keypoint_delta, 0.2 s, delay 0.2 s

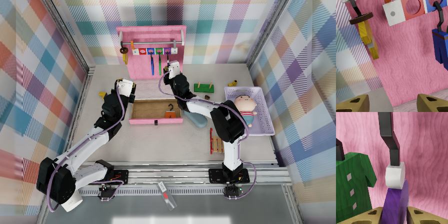R -1 696 669, -30 -2 95, 95 -1 30, 16. L -193 637 525, 9 1 100, 95 29 -9, 37. Camera 954, 0 87 50, 100 1 0

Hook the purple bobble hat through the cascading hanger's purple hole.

R500500500504500501496500499 L497486507505478499492491499
